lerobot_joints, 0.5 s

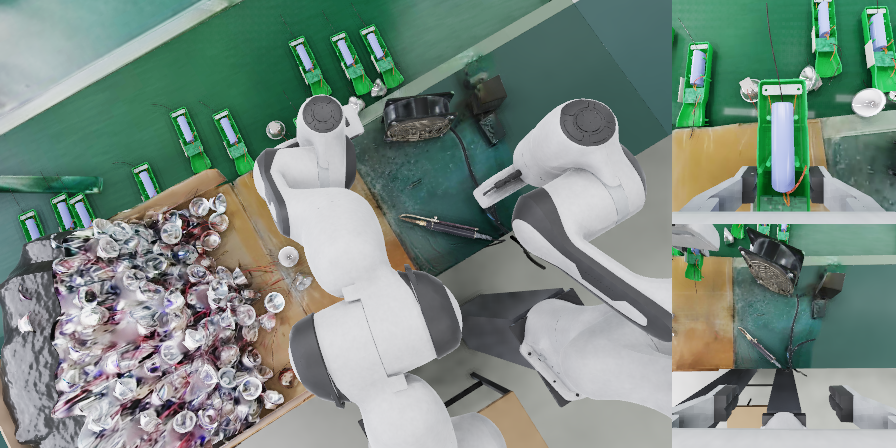R joints -1 -38 -1 -159 0 120 45, 325 -205 296, -3 0 -100, -1 -100 0, 78. L joints -4 34 -9 -112 16 151 26, 621 54 89, 12 3 -99, -11 -99 -4, 40. Camera 295 186 1248, 13 -7 -99, -51 -86 -1
{"right_j1.pos": -0.7, "right_j2.pos": -37.6, "right_j3.pos": -0.5, "right_j4.pos": -159.2, "right_j5.pos": 0.1, "right_j6.pos": 120.1, "right_j7.pos": 44.6, "right_grip.pos": 100, "left_j1.pos": -4.1, "left_j2.pos": 33.9, "left_j3.pos": -9.1, "left_j4.pos": -111.7, "left_j5.pos": 16.3, "left_j6.pos": 150.6, "left_j7.pos": 26.1, "left_grip.pos": 51}

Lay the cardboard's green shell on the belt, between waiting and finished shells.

{"right_j1.pos": -0.7, "right_j2.pos": -37.6, "right_j3.pos": -0.5, "right_j4.pos": -159.2, "right_j5.pos": 0.1, "right_j6.pos": 120.1, "right_j7.pos": 44.6, "right_grip.pos": 100, "left_j1.pos": -2.1, "left_j2.pos": 46.1, "left_j3.pos": -12.1, "left_j4.pos": -91.0, "left_j5.pos": 13.7, "left_j6.pos": 141.5, "left_j7.pos": 35.3, "left_grip.pos": 43}
